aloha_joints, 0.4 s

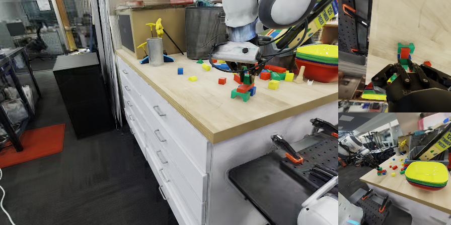R joints 1 -13 20 -158 -34 141 114, 378 62 75, 14 -39 -91, 93 38 -2, 29. Camera -94 569 306, 81 -34 -48, -42 -90 -6
[0.014, -0.223, 0.341, -2.755, -0.589, 2.464, 1.982, 0.33]

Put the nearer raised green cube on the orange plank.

[0.003, -0.197, 0.341, -2.757, -0.634, 2.511, 2.013, 0.00]
